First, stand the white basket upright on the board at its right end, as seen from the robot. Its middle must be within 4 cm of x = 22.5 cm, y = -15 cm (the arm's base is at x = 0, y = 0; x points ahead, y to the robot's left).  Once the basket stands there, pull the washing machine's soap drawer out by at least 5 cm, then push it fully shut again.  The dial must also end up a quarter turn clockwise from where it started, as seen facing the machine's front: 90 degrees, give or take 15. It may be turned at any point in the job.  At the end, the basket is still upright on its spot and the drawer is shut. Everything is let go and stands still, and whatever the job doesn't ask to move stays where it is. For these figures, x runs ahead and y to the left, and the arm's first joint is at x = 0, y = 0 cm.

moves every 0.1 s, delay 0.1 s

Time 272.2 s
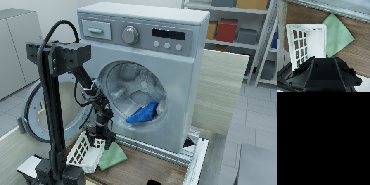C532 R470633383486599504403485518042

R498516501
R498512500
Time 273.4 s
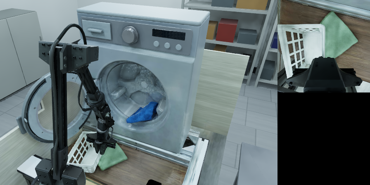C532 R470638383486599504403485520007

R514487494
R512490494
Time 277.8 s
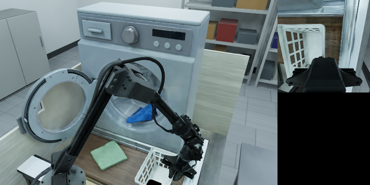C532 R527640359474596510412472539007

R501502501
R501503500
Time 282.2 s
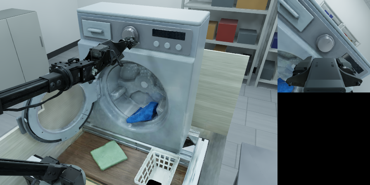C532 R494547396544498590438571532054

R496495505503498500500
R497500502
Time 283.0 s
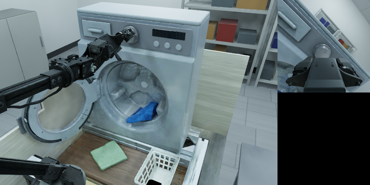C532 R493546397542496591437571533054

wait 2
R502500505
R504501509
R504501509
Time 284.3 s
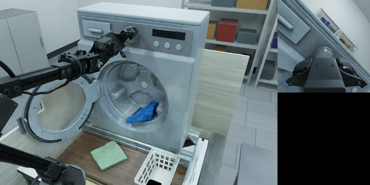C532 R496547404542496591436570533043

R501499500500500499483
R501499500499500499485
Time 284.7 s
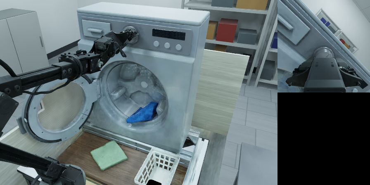C532 R496547404542496591436570533042

R501499500510499520490
R501499500520498539490
R501498500523498546490
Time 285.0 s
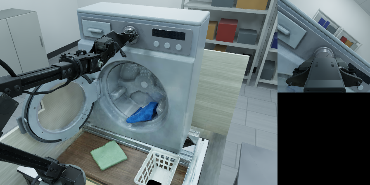C532 R495547404542496591419544539042

R501499500523497545490
R501498500524497546490
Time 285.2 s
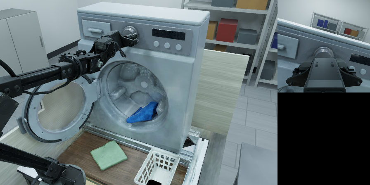C532 R495547404542496591409503542042

R503499500523498546490
R502498500523498545490
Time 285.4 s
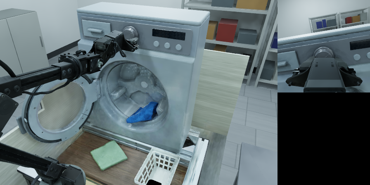C532 R495547404541496591418456535041

R502498500523498545490
R502499500513499526490
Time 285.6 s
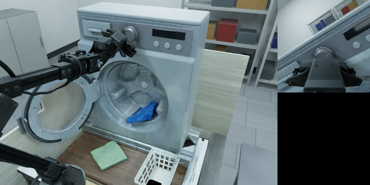C532 R494547404541495591433431527041

R502499500503500505490
R502499500
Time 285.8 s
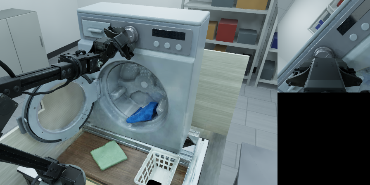C532 R494547404541495591436427525041

R502499500
hold
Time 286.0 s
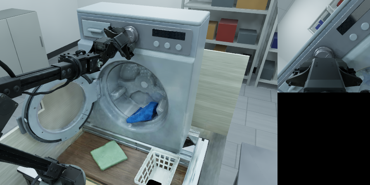C532 R494547404541495591436427525041

R502499500
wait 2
R501499501500500499515
R502499501500500499515
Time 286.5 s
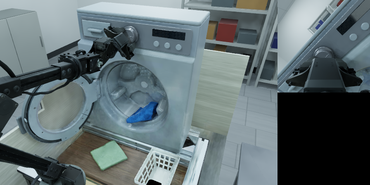C532 R494547404541495591436427525043

R501500501499500499512
hold
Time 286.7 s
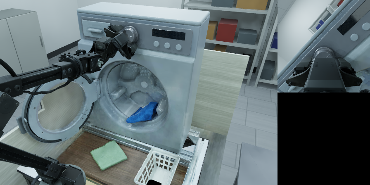C532 R494547404541495591436427525054

R502500499
hold
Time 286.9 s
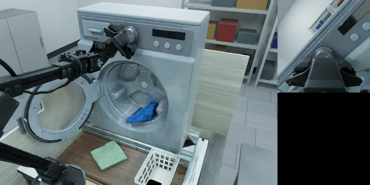C532 R494546404541495591436428525054

R502499499
R496499493500500501500
R492500487501499502500
R484500489503496508494
R476499492505494514494
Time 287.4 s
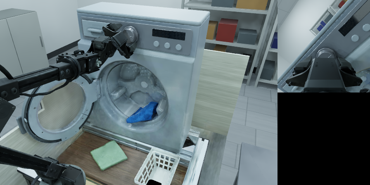C532 R493545402540493591438424522053

R473501500506493517483
R471500506506492516486
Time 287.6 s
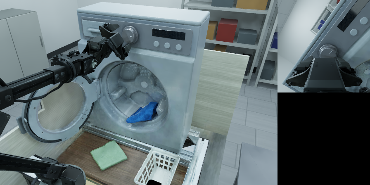C532 R488545401538494592448416516044

R470502510505493517484
R471502511505494517490
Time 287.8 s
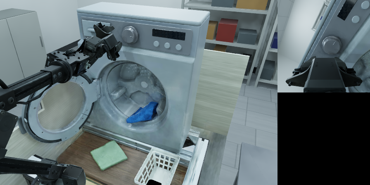C532 R482546403534497594463408511031

R470500514505495517495
R471499515505496517500
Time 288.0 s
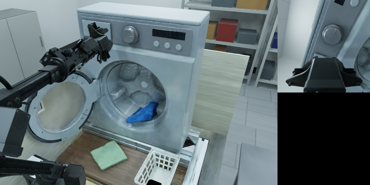C532 R478546405533498594472404507028

R473501518505496517500
R478501517504498515500
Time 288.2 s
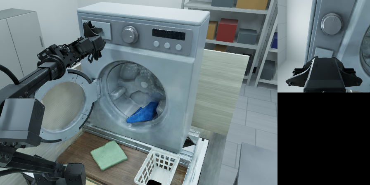C532 R473546408531498595482402504028

R485501513503498511500
R491500512502498507500
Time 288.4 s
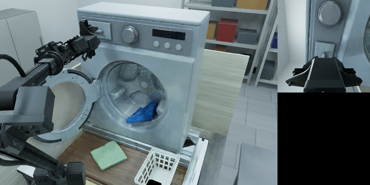C532 R470546411530499595491400502028

R496500512501499506500
R498500511501500505500
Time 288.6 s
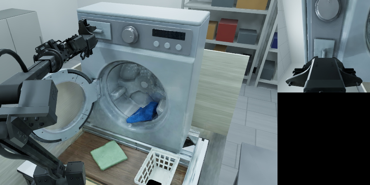C532 R469546413530500595494400502028

R498500509501500504500
R498499508502500503500
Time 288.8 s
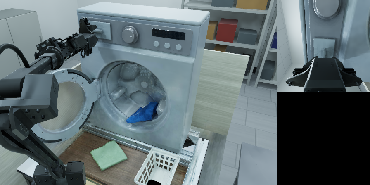C532 R469546415530500595497400501028

R499500508
R500500507
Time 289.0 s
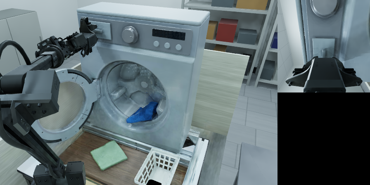C532 R469546416531501595501400500028

R502499506
R502499504500499500471
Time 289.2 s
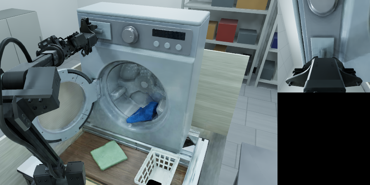C532 R469546418530500595501400500028

R500500501500499500471
R500499500500500500484
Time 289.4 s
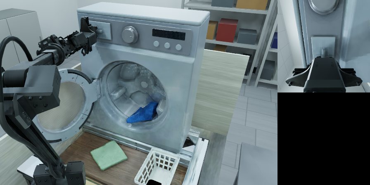C532 R469546418530500595501400500007

R501500500500500500494
R501499500500500500494
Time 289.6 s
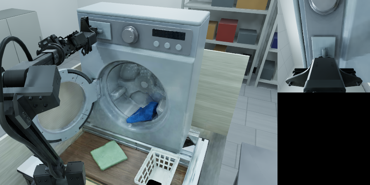C532 R469546418530500595501400500007

R501499500500500500493
R501500500
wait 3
R497499493
R493500485
R489501481
R488499479
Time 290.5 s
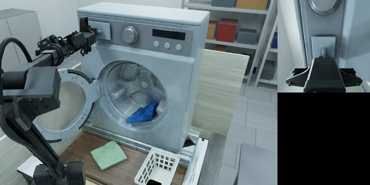C532 R467546415530500595501400500007

R490499481
R492499485
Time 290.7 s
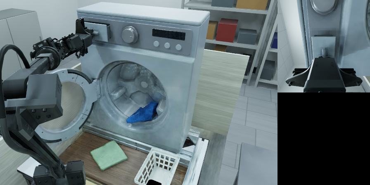C532 R466546412530500595501400500007

R493499487
R494500488
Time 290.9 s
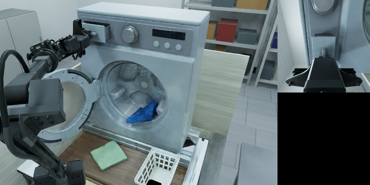C532 R465546410530500595501400500007

R494499489
R495499490
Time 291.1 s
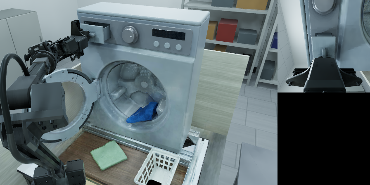C532 R464546408530500595501400500007

R495499490
R495500490
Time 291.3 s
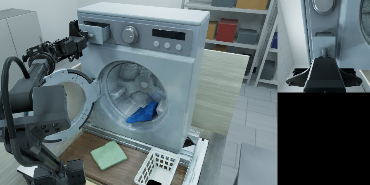C532 R463546407530500595501400500007

R495500492
R497499494
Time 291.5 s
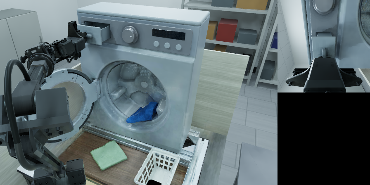C532 R463546406530500595501400500007

R498499496
R498499497
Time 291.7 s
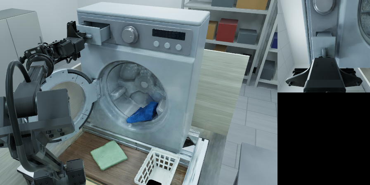C532 R463546406530500595501400500007

R498500497
R498499497
R498499497
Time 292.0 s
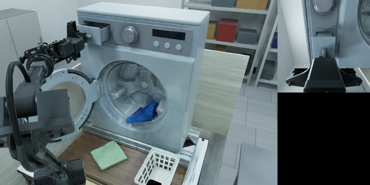C532 R463546405530500595501400500007

R499500498
hold
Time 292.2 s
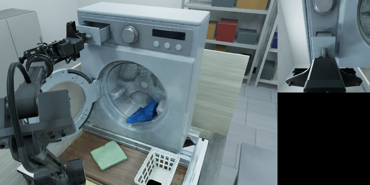C532 R463546405530500595501400500007

hold
hold
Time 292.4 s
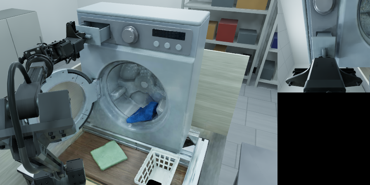C532 R462546405530500595501400500007

hold
R505500509
R510500519
R513502523
R514502523
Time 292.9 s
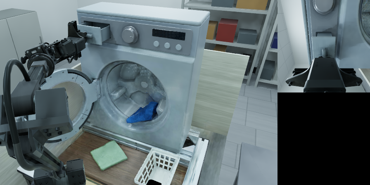C532 R464546409530500596500400500007

R511501519
R510502516
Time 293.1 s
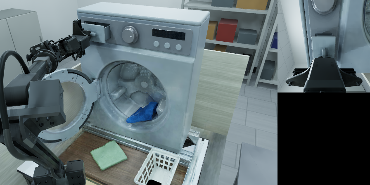C532 R466546412530500595501400500007

R508501511
R507501509
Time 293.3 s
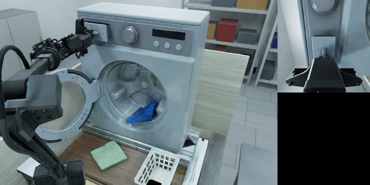C532 R467546414530500595501400500007

R506501510
R506501511
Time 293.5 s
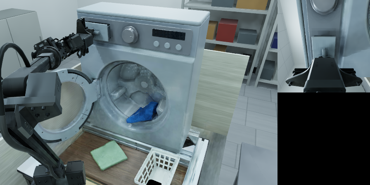C532 R467546415530500595501400500007

R506501511
R507501510
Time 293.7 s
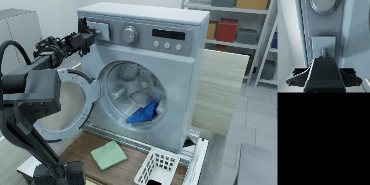C532 R468546416530500595501400500007

R506500509
R505502507
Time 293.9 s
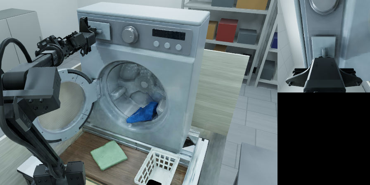C532 R468546417530500595501400500007

R503501504
R503500503
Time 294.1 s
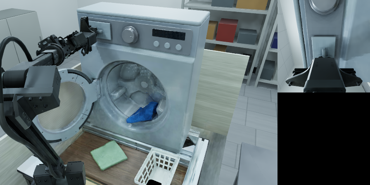C532 R468546418530500595501400500007

R503501504
R503501504
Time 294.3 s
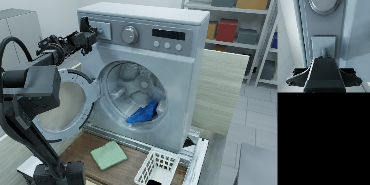C532 R469546418530500595501400500007

R502501503
R502500502
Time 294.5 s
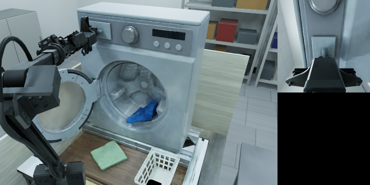C532 R469546418530500595500400500009

R501500502
R501501502500500500524
R502501502500500500524
R502501502500500500518
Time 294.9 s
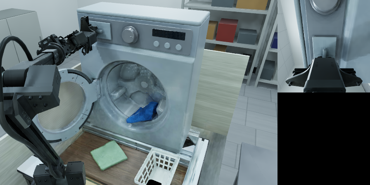C532 R469544418530498595500400498026

R502505501
R502507501
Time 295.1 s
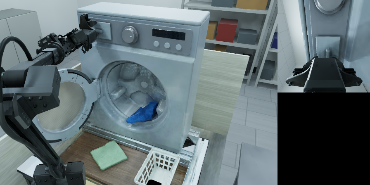C532 R469544418530497595500400497029

R501506501
R501506501
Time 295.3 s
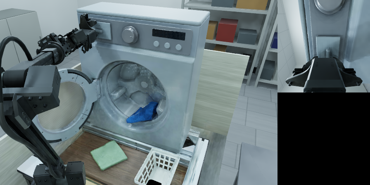C532 R469544418530497595500400497029

R498506494498501501511
R495507488498501501511
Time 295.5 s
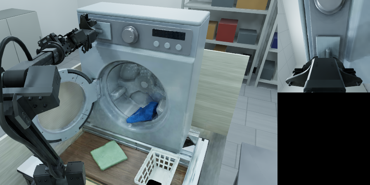C532 R469544418530497595500400497033

R495505490499500500506
R494503490499499500517
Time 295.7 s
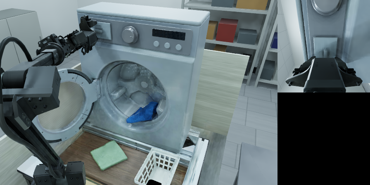C532 R469545417530499595500400499039

R493501489499499500516
R493501489500500500509
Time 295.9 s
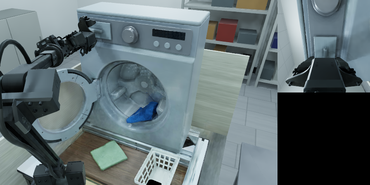C532 R468545415530499595500400499053

R493502490
R494503491
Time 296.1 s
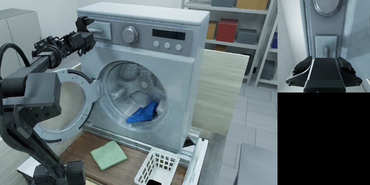C532 R467545413531499595500400499054

R494503491
R494503491
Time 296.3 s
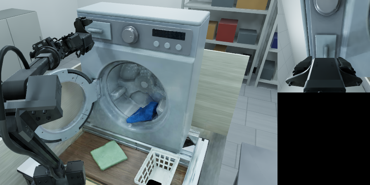C532 R466545412531499595500400499054

R495503494
R496503496
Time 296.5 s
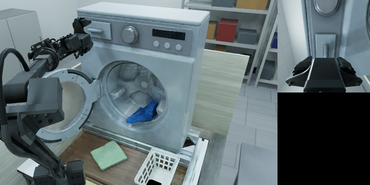C532 R466545411530498595500400498054

R498503497
R498504498
